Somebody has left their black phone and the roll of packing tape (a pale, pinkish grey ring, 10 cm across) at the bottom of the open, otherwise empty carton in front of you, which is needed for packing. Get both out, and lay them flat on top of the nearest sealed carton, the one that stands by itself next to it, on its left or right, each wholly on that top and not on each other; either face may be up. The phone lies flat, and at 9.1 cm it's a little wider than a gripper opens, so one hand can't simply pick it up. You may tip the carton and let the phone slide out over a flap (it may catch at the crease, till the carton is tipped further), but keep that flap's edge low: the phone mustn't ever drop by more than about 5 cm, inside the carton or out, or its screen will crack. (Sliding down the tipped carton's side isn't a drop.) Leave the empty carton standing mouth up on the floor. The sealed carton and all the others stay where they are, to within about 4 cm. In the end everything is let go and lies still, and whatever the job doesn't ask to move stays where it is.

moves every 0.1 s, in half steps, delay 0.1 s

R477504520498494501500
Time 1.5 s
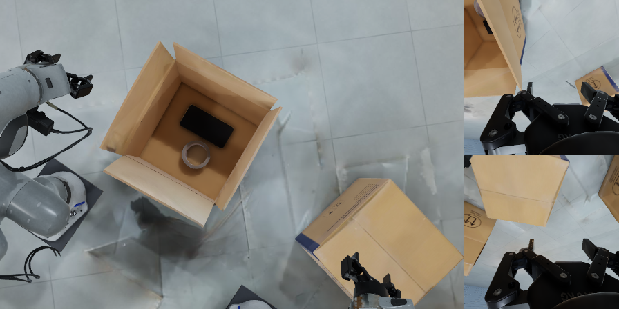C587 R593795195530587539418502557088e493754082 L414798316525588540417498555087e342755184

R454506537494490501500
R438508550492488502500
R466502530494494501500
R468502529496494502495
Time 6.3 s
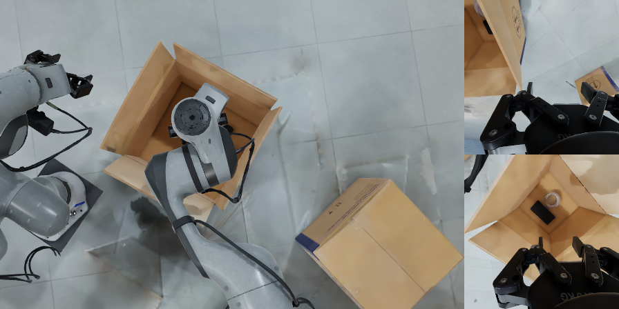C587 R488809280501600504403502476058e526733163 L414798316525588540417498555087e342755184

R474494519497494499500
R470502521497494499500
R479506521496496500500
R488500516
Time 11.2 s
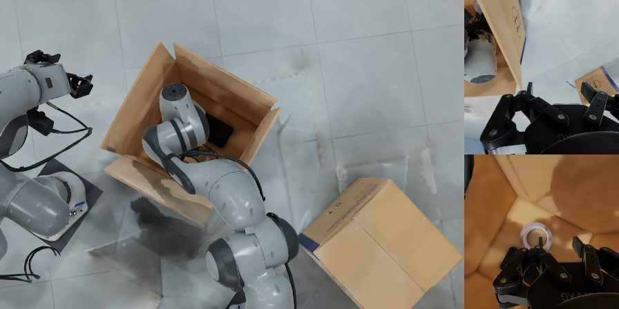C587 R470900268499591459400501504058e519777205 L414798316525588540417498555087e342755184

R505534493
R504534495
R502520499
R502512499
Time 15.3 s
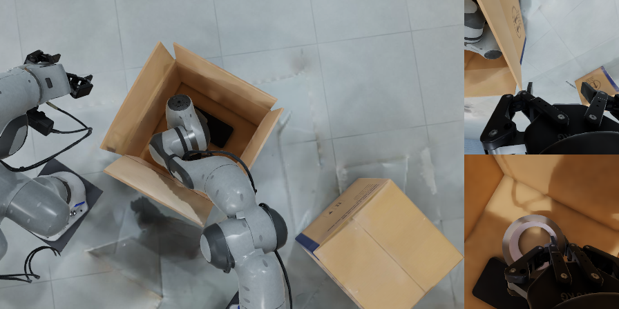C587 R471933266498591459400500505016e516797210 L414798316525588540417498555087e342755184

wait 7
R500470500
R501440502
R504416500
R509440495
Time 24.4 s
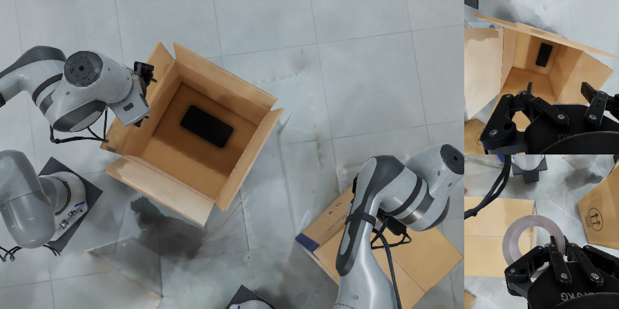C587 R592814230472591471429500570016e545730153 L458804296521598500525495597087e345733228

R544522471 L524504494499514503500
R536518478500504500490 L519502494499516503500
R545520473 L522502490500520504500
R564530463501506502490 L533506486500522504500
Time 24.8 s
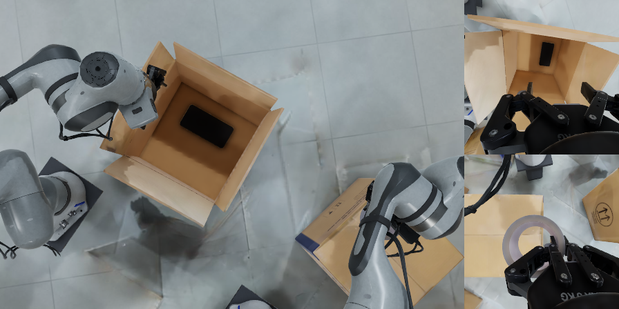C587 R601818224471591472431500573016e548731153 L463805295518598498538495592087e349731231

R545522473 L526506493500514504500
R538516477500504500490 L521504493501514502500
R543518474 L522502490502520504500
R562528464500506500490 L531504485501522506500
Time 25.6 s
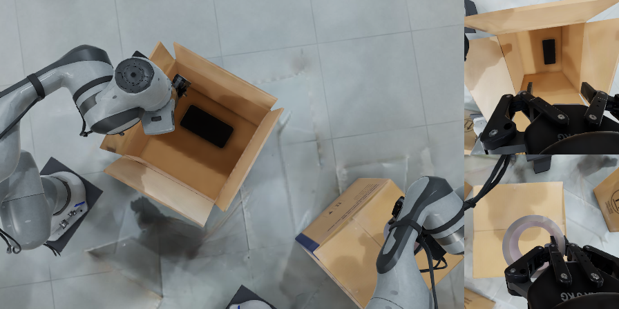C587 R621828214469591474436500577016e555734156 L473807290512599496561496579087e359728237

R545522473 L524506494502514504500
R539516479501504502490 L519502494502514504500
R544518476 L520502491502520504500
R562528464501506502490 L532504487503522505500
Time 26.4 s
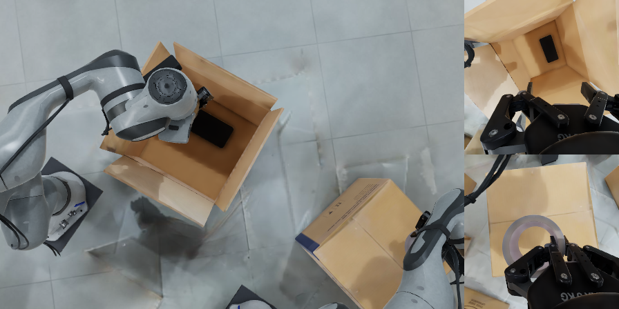C587 R640839204468591476441500581016e565740159 L482808286506600497580497560087e369727239

R525524484 L521504493502512504500
R508514493 L514502497502512504500
R496514497501502502490 L512500498501512502500
R497522495 L518504495502510504500
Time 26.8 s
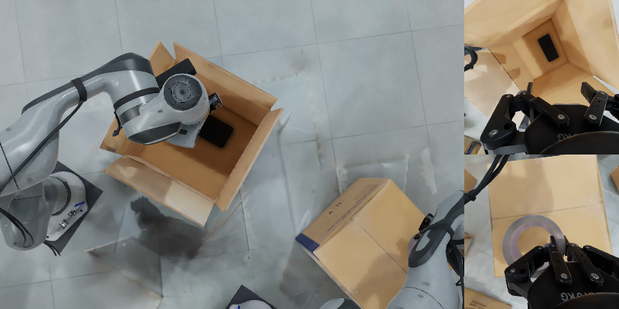C587 R644844202467591476441500581016e569742161 L486809285503600498586498551087e374726240

R502520495 L515504494501510502500
R503514496 L511502496501508502500
R498512496 L508502498501506502500
R498514496 L510502497501508502500
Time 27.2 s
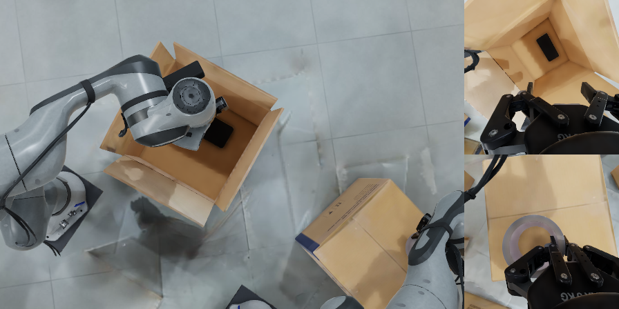C587 R644848202467591476442500581016e570743162 L489809284502600499589499546087e377726241

R498514496 L511502496501508502500
R501508497 L508502498
R500502496 L504502498
R500498496
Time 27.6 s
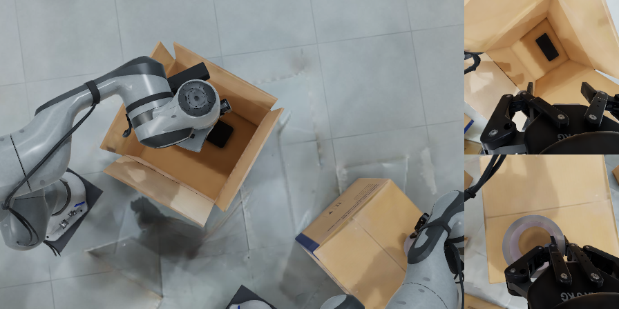C587 R644851202467591476442500581016e570744162 L490810283501600499590499543087e378726241

R498498496
R498498496
R498498496
R498498496
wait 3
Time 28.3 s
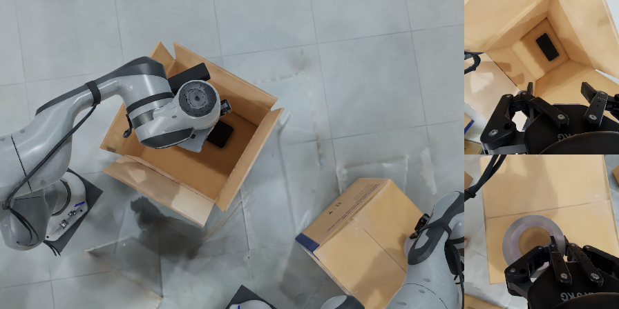C587 R644851202466591476442500581016e570744162 L490810283501600499591499543087e379726241

hold
R500506500
R500512500
R502510499
R503512501
R503512501
R503512501
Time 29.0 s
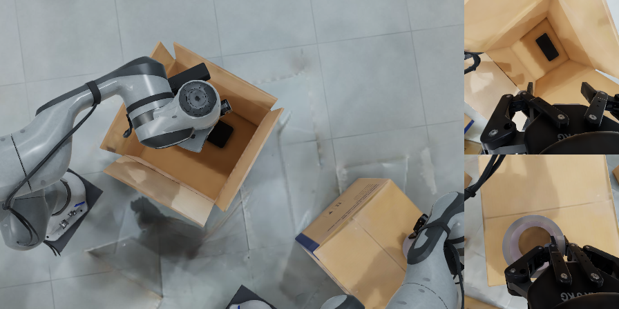C587 R644852201466591476442500581016e570744162 L490810283501600499591499542087e379726241

R503514501
R501514502
R501512502
R503512501
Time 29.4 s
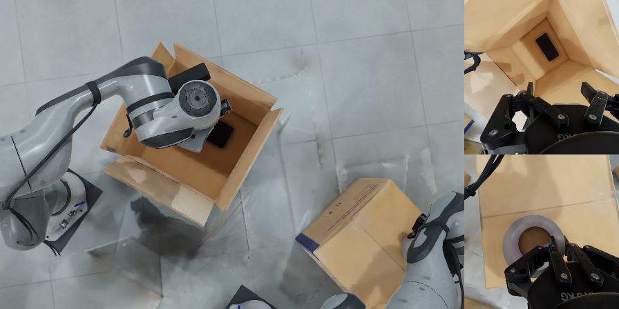C587 R644855201466591476442500581016e571745162 L490810283501600499591499542087e379726241

R503512501
R503514501
R500500500
hold
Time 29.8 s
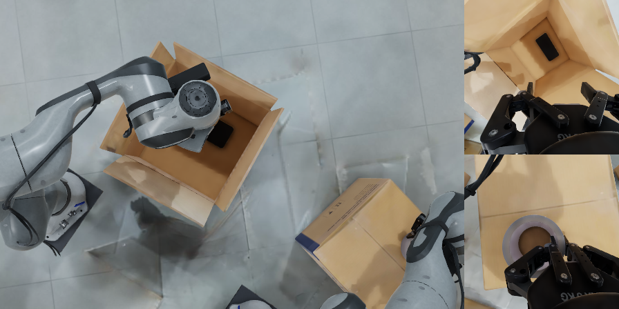C587 R644855201466591476442500581016e571745163 L490810283501600499591499542087e379726241

hold
hold
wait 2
R500502500500500500530 L500530500503508501500
R500502500500500500530 L500560500505516502500
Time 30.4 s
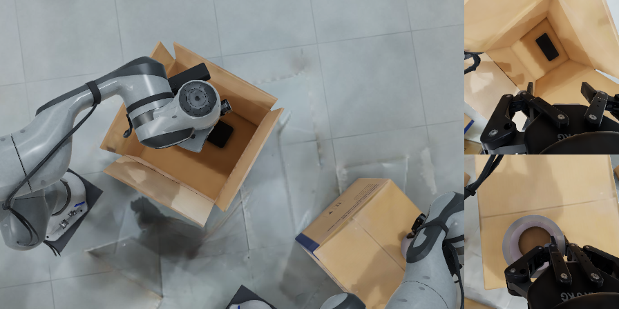C587 R644855201466591476442500581016e571745162 L490810283501600499591499541087e379726241

R500502500500500500529 L500582500505518502500
R500500500500500500521 L501546502502510499500
R500498500500500500518 L499538503502510499500
R500496500500500500510 L496550502504516500500
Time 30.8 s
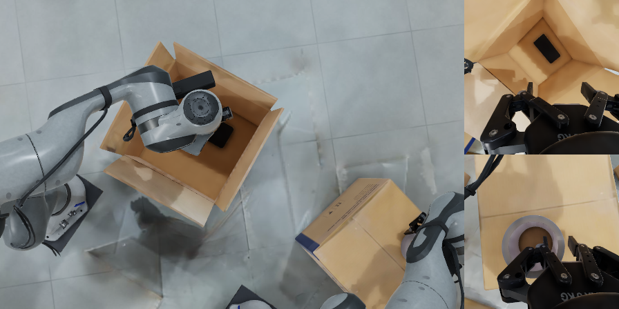C587 R644855201466591476442500581044e571745162 L491822283500600501595499532087e382726241

R500496500500500500506 L497578499505518502500
L500548500504510500500
R497468499 L501538502503510501500
R496438500 L496548502504516500500
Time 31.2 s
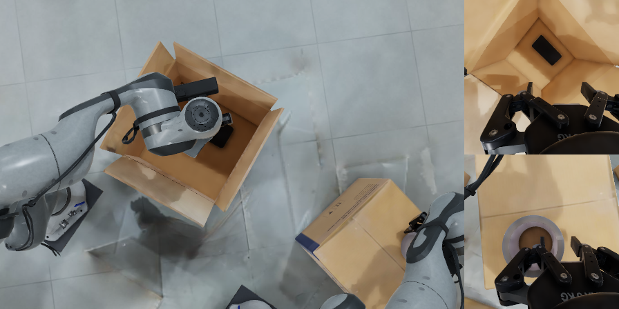C587 R643854201466591476442500581052e570744162 L491834283500600504598499522087e386727241

R496418500 L497576499504518500500
R496452500 L500550500504510498500
R476480497500500500500 L500540500503510501500
R452486496501500497500 L498550501505516502500
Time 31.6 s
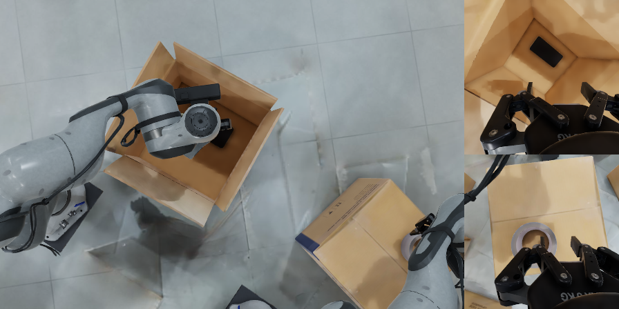C587 R642842201466591477442499581052e566740159 L491845283501600506599499512087e390727242

R437468498504500495500 L500578500505518502500
R461476496 L503550501504510498500
R463492495501500497492 L500536504502510499500
R450500496501500497492 L496542505503514501500
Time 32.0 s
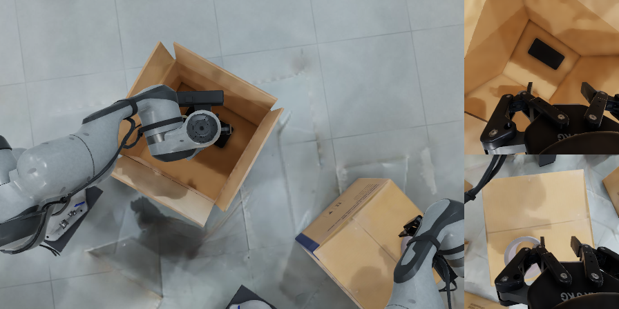C587 R632837201468592479442499581051e558734153 L491856283501600509600499502087e397729242

R426490498504500495494 L496570505504516500500
R445484496504500495500 L502552504504512500500
R453492494503502496500 L501542506504512498500
R446496498503502496500 L499546510504516500500
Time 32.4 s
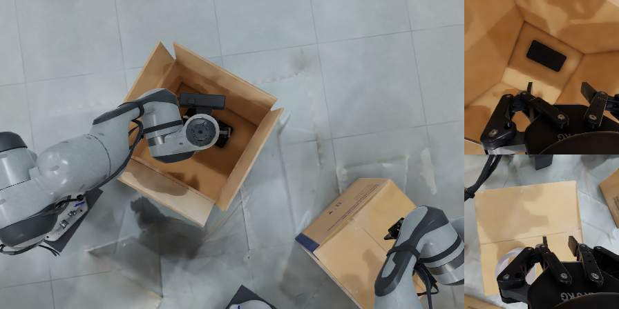C587 R621835200470593480441498581044e549730146 L491867283502599511600499492087e404731243

R427490499504500495500 L497570511504516500500
R445486496 L498552505503510501500
R452492496504500498492 L500542509502512499500
R445494500504500498492 L499546514504516498500
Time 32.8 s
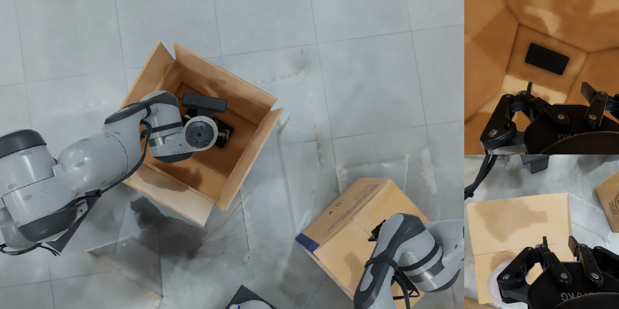C587 R609833200472594482441498581043e541727138 L490878285502599513598500482087e412735245

R425488500504500495494 L498568517504516498500
R445488496504502495500 L500552509504510498500
R451492495505502497500 L501540511502512499500
R444494499 L500546516504516500500
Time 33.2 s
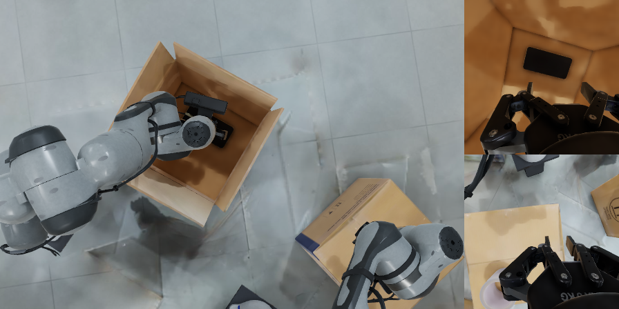C587 R597831199474595485441497581036e532726130 L490889288505599514596499472087e420740247

R427486499504500495500 L497568520504516498500
R447488499 L501552513504510498500
R450492496505500497492 L501542513502512499500
R444494499504500500492 L501544515504516500500
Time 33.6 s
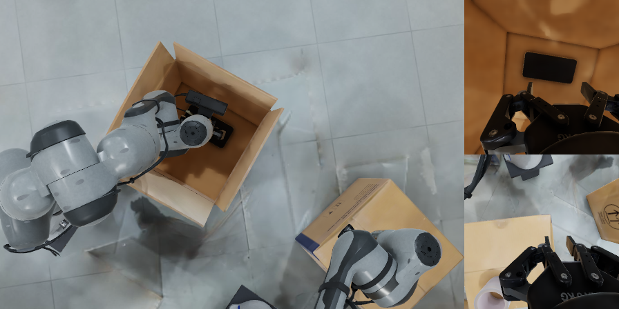C587 R585829199477596487441497581035e524727121 L489900291507599516593500463087e429746251

R427488499505500497494 L499566519504516498500
R446488498 L500552512504510498500
R450490496504502498500 L501516506
R443490500504502498500 L503492501
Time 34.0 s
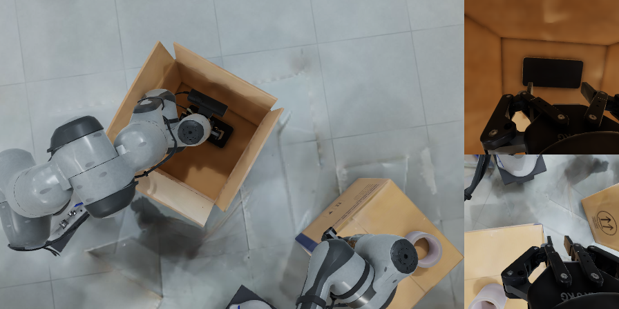C587 R573827198478597490441495580028e517729113 L489911293509598517589500455087e435753254

R424486499504500495500 L499492498
R443488497
R451492497504500498492
R444490499504500498492
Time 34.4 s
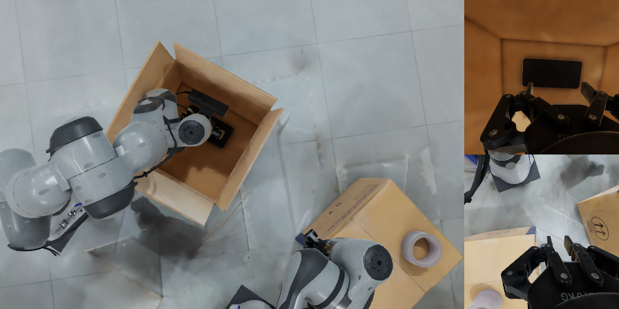C587 R561825198481598492440495580027e510733104 L490910293509598517589500455087e435753253

R426486498504500495494
R444488494
R449492498503502501496
R443490500503502501500
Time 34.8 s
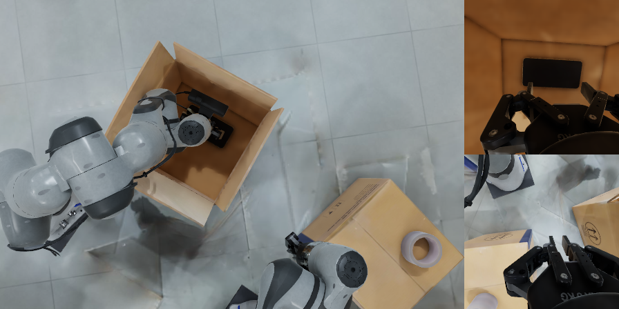C587 R549822197483598494440494580020e506739095 L489910293509598518589500455087e435753253

R424484499505500497500
R444488494
R450492496504500498495
R443492500502500499495
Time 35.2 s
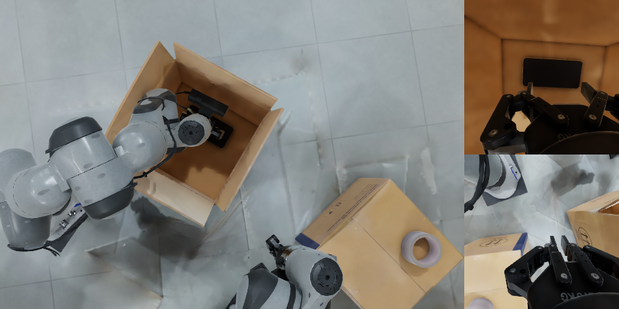C587 R537820197484599497440493580016e503744087 L489910293509598518589500455087e435753253

R424486499504500495500
R445488496
R451492497504502498500
R443492500502502499500
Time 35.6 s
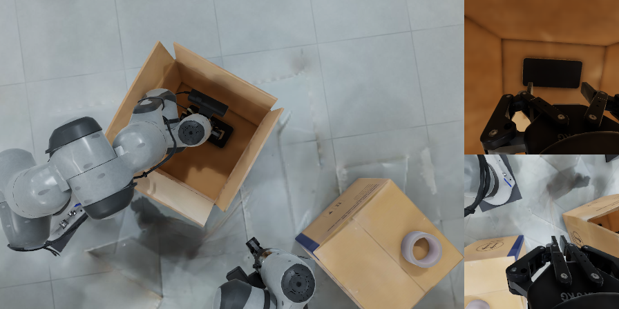C587 R525818196487599499440493579011e502750081 L489910293509598518589500455087e435753253

R424486499505500497500
R445488496
R451496497504500498493
R441504501504500495493
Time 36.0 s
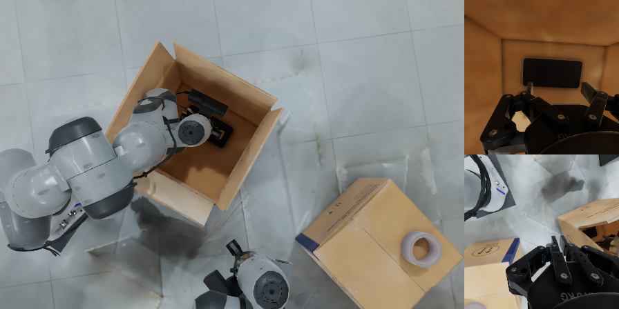C587 R514816196489599502440492579011e502754076 L489910293509598518589500455087e435753253

R426502502506500494495
R428508501510500492500
R434518504509500495500
R441522505508500493500
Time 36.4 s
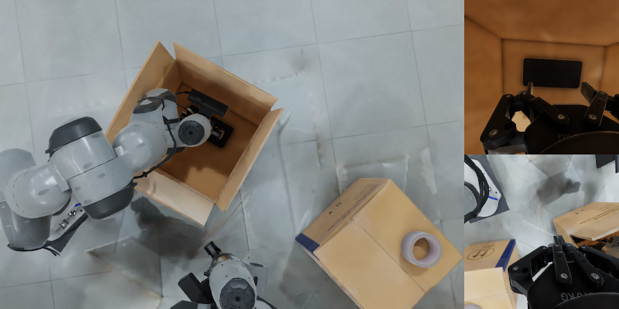C587 R500817196493600506439491579004e503758072 L489910293509598518589500455087e435753253

R445528503510500492490e490528482
R444534506512500493495e489530481
R449538507511500492500
R454544507511500492500
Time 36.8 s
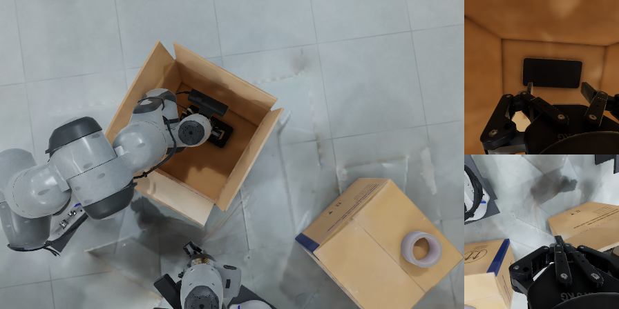C587 R489824197499599513438489578000e502762069 L489910293509598518589500455087e435753253

R455548509511500492500
R455556509513500491500
R460560511513500491500
R463560511512500493500
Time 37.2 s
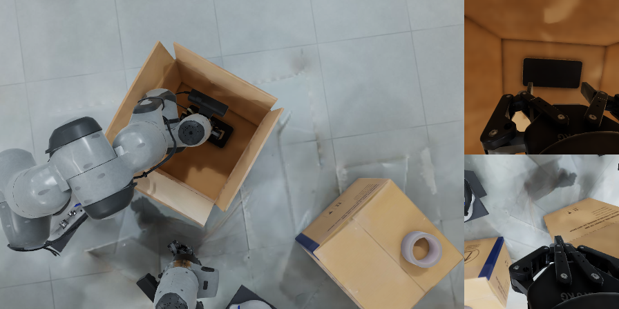C587 R480834199507597522437487576000e501766067 L489910293509598518589500455087e435753253

R466566512511500492500
R473544508508500493500
R474544510510500492500e478516501
R470550512511498494500e470520503
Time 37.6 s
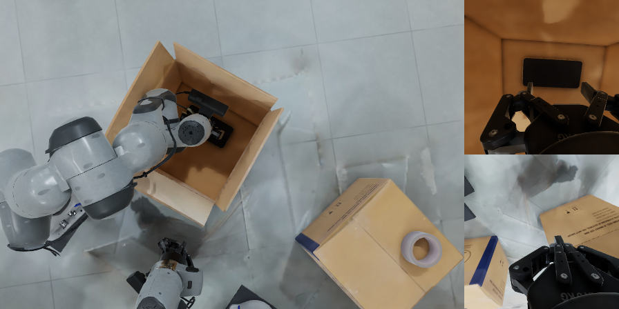C587 R475845201513595529436485575000e498768067 L489910293509598518589500455087e435753253

R465568515513500491500
R474548510510500492500
R473544513508500493500
R472552515509500495500
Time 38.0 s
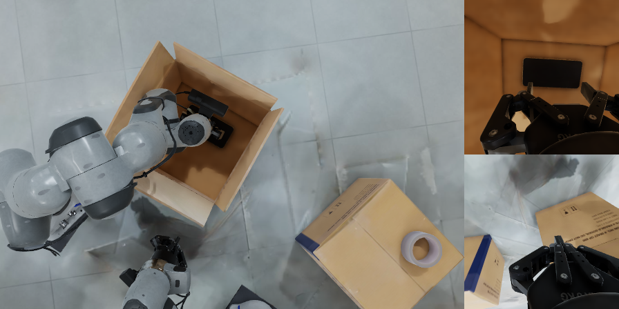C587 R470856203519591537434484574000e492772068 L489910293509598518589500455087e435753253

R468570517511500492500
R477546513507500496500
R478542514505500497500
R478548519505498497500
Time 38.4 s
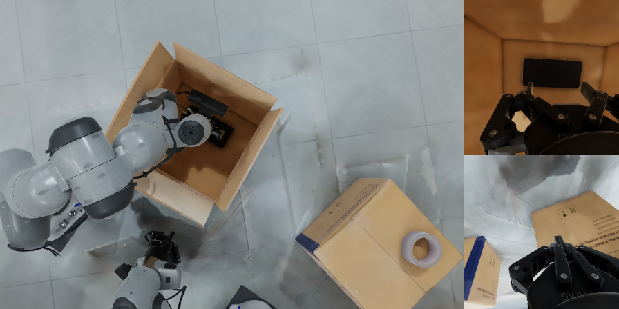C587 R466866206523588542434482573000e485776071 L489910293509598518589500455087e435753253

R472570524508498493500
R481544520507500496500
R483538519505500497500
R482548517504500498500
